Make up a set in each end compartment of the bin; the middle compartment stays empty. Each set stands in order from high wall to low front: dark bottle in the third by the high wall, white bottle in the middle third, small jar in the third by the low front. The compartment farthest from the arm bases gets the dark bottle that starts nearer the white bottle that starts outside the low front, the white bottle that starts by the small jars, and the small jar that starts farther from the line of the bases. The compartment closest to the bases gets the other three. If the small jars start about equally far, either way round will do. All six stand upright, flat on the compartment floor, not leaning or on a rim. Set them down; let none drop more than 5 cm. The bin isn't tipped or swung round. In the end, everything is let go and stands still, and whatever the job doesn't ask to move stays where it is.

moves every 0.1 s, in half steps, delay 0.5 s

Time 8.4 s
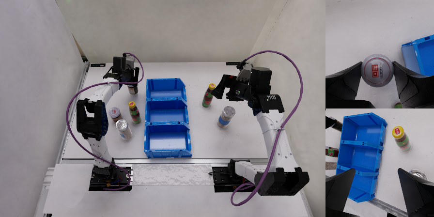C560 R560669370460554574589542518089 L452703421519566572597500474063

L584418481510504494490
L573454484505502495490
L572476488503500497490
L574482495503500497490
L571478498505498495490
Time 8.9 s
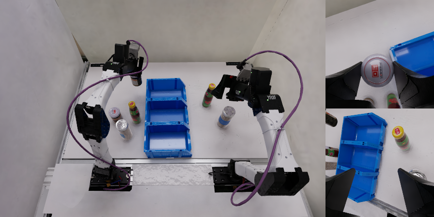C560 R560669370460554574589542518089 L464681420525562574594501467063

L577474498508500494490
L579474498508500492490
L572474501508500492490
L567476504508500492490
L557476505508498494490
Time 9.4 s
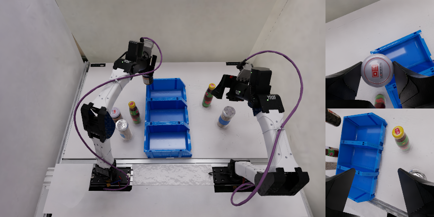C560 R560669370460554574589542518089 L480681417530563572592500462063

L544474506510498494490
L535470507510496494490
L523466506510496492490
L518462511510496492490
L516462510510496492490
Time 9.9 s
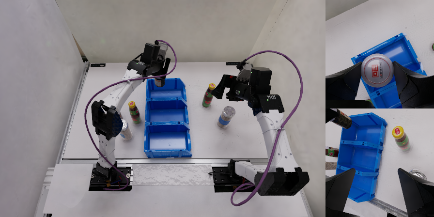C560 R560669370460554574589542518089 L496684415534563570590499457063

L515460512510496492490
L518464509510498492490
L521466508510498492490
L519466505510498492490
L514462508510498492490
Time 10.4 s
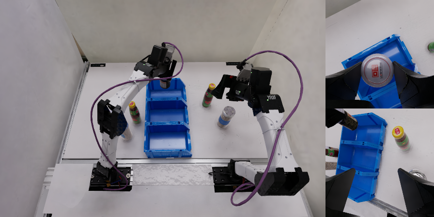C560 R560669370460554574589542518089 L501686415534564569590500456063

L510458509510496492490
L505454512511496490490
L503452511511494490490
L502454509510494492490
L502454509510496492490
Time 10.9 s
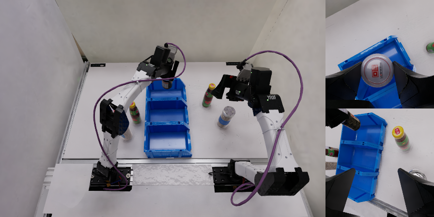C560 R560669370460554574589542518089 L505688415535564568589500454063

L500456508510496492490
L500460506510496492490
L500460506510496494490
L500460506510496494490
L500460506510496494490
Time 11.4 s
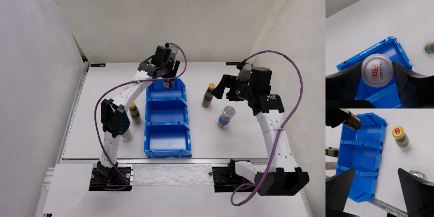C560 R560669370460554574589542518089 L505687416535563569589499455063

L500460506510496492490
L500460506510496492490
L500462506508496492490
L501462504508496494490
L501460504508496494490
L501462504510498494490
L501466504508498494490
L499470504508498494490
L499470502508498494490
L499470502507498496490
L499472504507498496490
L499470504508498494490
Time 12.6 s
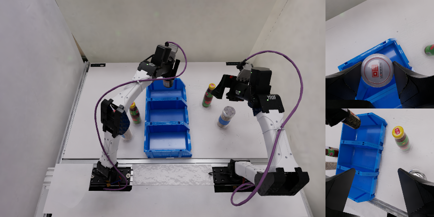C560 R560669370460554574589542518089 L505686416535563570589499455063

L499470502508498494490
L499470502508498494490
L499470502507498496490
L509494506505496495490
L516518509503496497490
L525538509501494498490
L530560510
L531570508498494499490
L529566508
L528552512503494497490
L529542514506494493490
L529538514506494493490
L530542512506496493490
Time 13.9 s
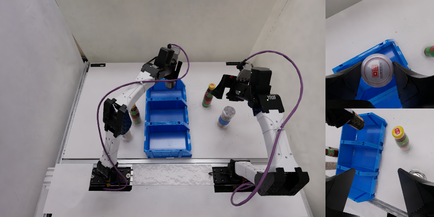C560 R560669370460554574589542518089 L509693416534564569590500456063

L528546510505496495490
L525546507505496495490
L519540505505496497490
L511532507505496495490
L502524507505496497490
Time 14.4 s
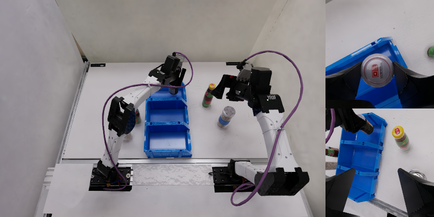C560 R560669370460554574589542518089 L515705417534565568590499456063

L497520505503496497490
L492528500498496501490
L488540493495496505490
L486540490492496506519
L485544488490496506519
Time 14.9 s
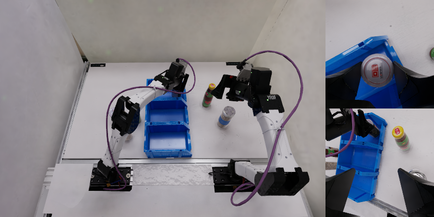C560 R560669370460554574589542518089 L518714416534566567589499455063

L483548485490496508518
L480552482487496509500
L473540470484496512500
L464524455482496514500
L455502443482496514500
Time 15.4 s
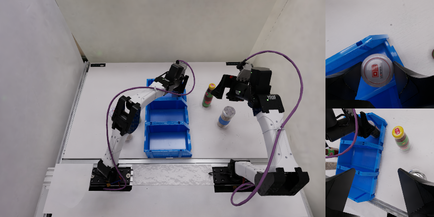C560 R560669370460554574589542518089 L519716416534565568590499455078

L447478428482496512500
L431450411485496510500
L419426402490494508500
L412430402490494506500
L411448406490494508500
